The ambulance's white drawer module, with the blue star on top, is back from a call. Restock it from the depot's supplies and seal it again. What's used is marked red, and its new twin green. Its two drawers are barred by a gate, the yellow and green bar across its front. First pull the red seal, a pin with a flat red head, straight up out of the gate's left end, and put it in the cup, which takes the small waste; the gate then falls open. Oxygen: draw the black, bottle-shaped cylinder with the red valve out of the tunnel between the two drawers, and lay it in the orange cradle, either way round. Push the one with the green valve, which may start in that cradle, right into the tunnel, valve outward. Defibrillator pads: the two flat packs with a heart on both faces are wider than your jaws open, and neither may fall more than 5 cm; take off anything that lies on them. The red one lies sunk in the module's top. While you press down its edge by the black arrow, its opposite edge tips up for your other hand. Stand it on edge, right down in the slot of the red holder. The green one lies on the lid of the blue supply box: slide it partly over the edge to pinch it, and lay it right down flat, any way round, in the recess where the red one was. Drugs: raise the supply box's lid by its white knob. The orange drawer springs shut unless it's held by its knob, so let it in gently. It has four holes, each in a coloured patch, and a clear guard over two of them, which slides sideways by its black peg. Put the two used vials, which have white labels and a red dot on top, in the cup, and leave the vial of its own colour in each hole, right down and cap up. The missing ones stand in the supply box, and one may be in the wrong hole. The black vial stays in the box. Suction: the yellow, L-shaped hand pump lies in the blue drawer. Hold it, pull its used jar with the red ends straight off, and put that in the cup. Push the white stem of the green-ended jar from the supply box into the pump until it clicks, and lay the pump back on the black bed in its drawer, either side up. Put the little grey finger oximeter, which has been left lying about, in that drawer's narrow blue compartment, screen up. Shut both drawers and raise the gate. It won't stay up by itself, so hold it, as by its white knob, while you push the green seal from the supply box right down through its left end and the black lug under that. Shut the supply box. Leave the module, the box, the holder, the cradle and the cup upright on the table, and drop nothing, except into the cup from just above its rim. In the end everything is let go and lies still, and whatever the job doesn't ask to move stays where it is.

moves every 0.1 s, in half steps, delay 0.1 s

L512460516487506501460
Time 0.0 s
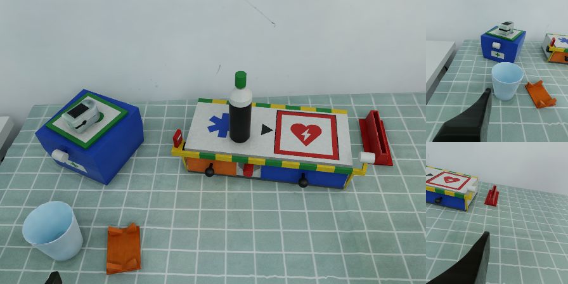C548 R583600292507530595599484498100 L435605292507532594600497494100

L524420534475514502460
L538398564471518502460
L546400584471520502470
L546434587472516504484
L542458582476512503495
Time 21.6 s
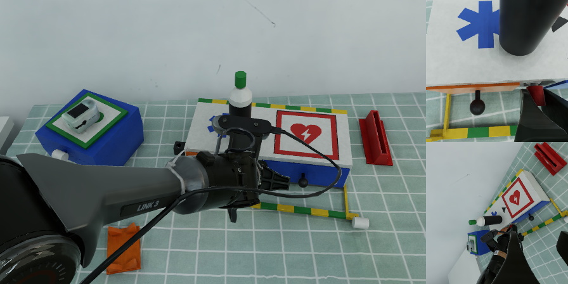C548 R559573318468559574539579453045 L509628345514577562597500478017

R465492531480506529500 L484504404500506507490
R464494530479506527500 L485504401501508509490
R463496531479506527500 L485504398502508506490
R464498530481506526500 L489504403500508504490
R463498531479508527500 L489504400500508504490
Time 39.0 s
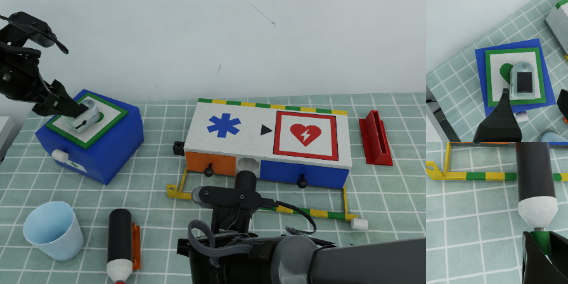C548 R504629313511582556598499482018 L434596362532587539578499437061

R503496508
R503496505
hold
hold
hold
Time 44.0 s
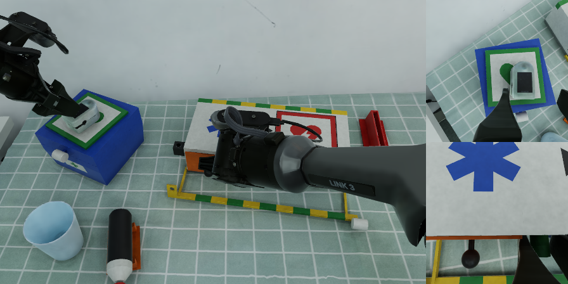C548 R510625346513580558598498481027 L434596362532587539578499437061

R548418456483502499500
R580452469473500498507
R594480476469500500507
R587498481469498503500
R555504482478498502500
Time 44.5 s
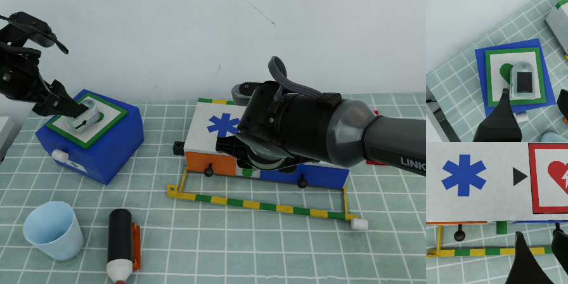C548 R520613342511587549598499480033 L434596362532587539578499437061

R539512480483498503500
R533520477488498503500
R530522476488498503500
R527520483489498505500
R522514486492498505500
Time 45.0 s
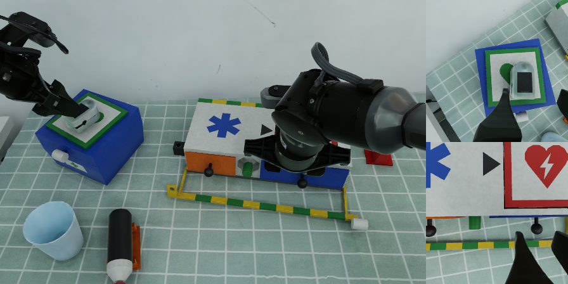C548 R528616339510592539598497480033 L434596362532587539578499437061

R518512487494498506500
R516510488494498506500
R514510489494498506500
R514510489496498505500
R512508490
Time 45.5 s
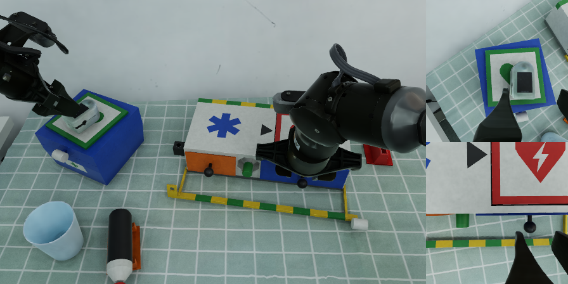C548 R532619338508594534598499481033 L434596362532587539578499437061

R506504491
R503500493
R502500492
R502500492
R502500492
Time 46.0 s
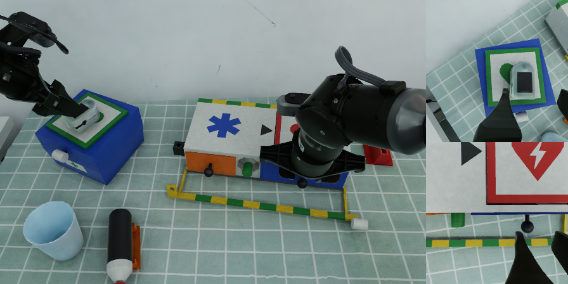C548 R533619337507594534598499481033 L434596362532587539578499437061

R501500494
hold
hold
hold
hold
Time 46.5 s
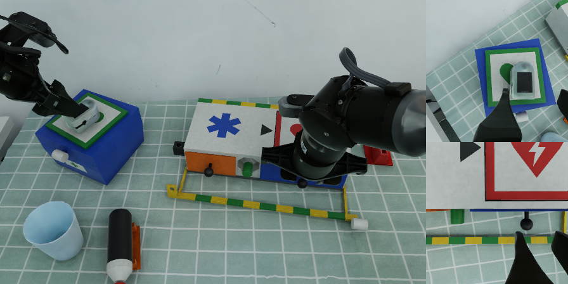C548 R533619337506594534598500482033 L434596362532586539578499437061

R502516506
R502530511
R501538513
R502534511
R503532508496500498500
R504528507
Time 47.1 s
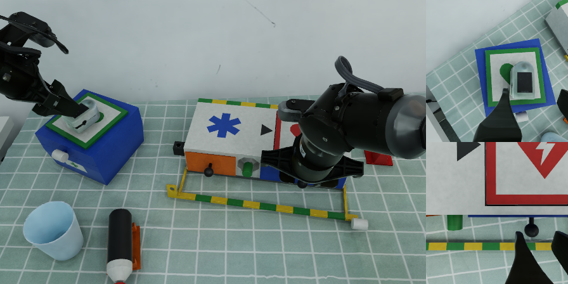C548 R533623338505594534598502482034 L434596362532586539578499437061

R503528508
R503526508
R503526508
R503526508
R503524505
